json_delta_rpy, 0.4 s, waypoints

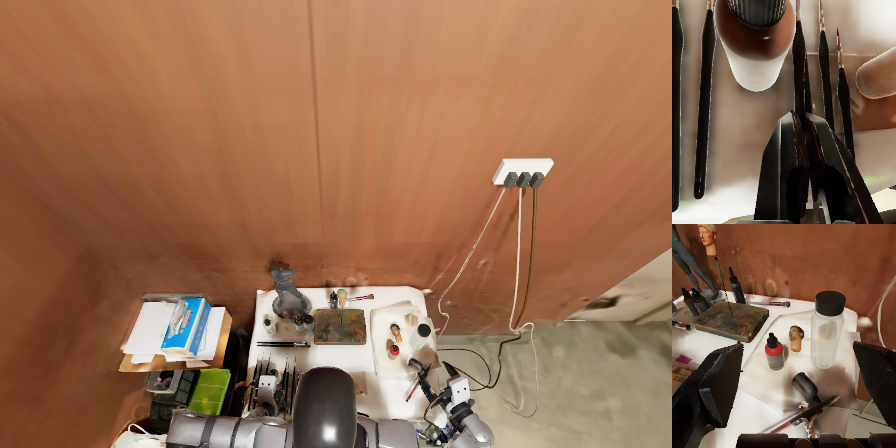R 171 -281 184, 90 37 -25, 37 -93 -6, 80. L 143 171 27, 61 -20 -77, -6 -98 21, 4. Camera -54 -10 1087, 65 1 -76, 1 -100 0

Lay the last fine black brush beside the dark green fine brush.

{"right": {"rotation": {"roll": 0.0, "pitch": -0.1, "yaw": 0.1}}, "left": {"position": {"x": -12.5, "y": 0.1, "z": -11.6}, "rotation": {"roll": 0.2, "pitch": 2.1, "yaw": -0.1}, "grip": 0.00}}
